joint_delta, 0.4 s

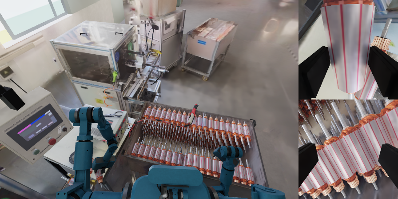R joints 122 -103 86 115 -15 -131 -141, 385 -415 72, 27 1 -96, -65 -74 -19, 72. L joints -29 86 90 -117 70 -34 -93, 281 470 43, -20 47 -86, -38 77 51, 46. Camera -116 59 1202, 70 5 -71, 5 -100 -2

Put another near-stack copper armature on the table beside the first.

L505502501503503502499454
